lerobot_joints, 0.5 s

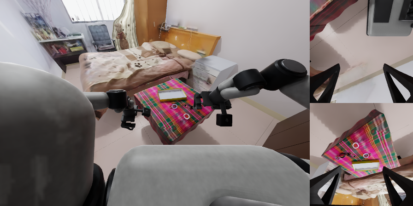R joints 50 98 99 -142 19 -50 -88, 337 -186 322, 28 2 -96, -1 100 1, 89. L joints -53 74 -75 -142 -6 58 -58, 332 182 190, -4 -1 -100, -100 -1 4, 89. Torso joints 440. Base. Camera 68 57 642, 68 -1 -73, 0 -100 1
{"right_j1.pos": 50.3, "right_j2.pos": 98.5, "right_j3.pos": 98.8, "right_j4.pos": -142.2, "right_j5.pos": 19.0, "right_j6.pos": -50.4, "right_j7.pos": -88.0, "right_grip.pos": 99, "left_j1.pos": -53.0, "left_j2.pos": 73.9, "left_j3.pos": -75.2, "left_j4.pos": -142.1, "left_j5.pos": -5.6, "left_j6.pos": 58.2, "left_j7.pos": -57.6, "left_grip.pos": 99, "t1.pos": 440.0, "forward.pos": 0.0, "left.pos": 0.0, "turn_left.pos": 0.0}

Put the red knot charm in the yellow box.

{"right_j1.pos": 50.3, "right_j2.pos": 98.5, "right_j3.pos": 98.8, "right_j4.pos": -142.2, "right_j5.pos": 19.0, "right_j6.pos": -50.4, "right_j7.pos": -88.0, "right_grip.pos": 99, "left_j1.pos": -53.0, "left_j2.pos": 73.9, "left_j3.pos": -75.2, "left_j4.pos": -142.1, "left_j5.pos": -5.6, "left_j6.pos": 58.2, "left_j7.pos": -57.6, "left_grip.pos": 99, "t1.pos": 440.0, "forward.pos": 17.1, "left.pos": -17.7, "turn_left.pos": 1.8}
